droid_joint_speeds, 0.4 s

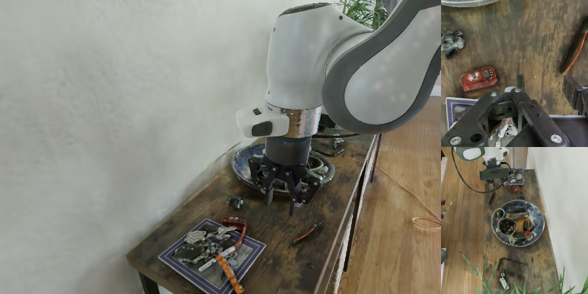R joints -16 17 18 -134 -17 155 -72, 535 28 83, 8 -4 -100, -100 2 -8, 47. Camera 370 433 421, 54 -72 -43, -82 -57 -7

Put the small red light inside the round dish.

[0.03, 0.42, 0.05, 0.62, -0.10, -0.39, -0.59, 0.13]
